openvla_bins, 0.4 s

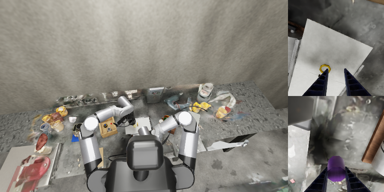R 35 419 1052, 2 62 78, -42 -71 57, 32. L -105 231 1149, 3 63 78, -57 -63 53, 31. Camera 1155, -1 -62 -78

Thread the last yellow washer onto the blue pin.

128 128 128 128 128 128 0 139 132 124 129 129 131 73
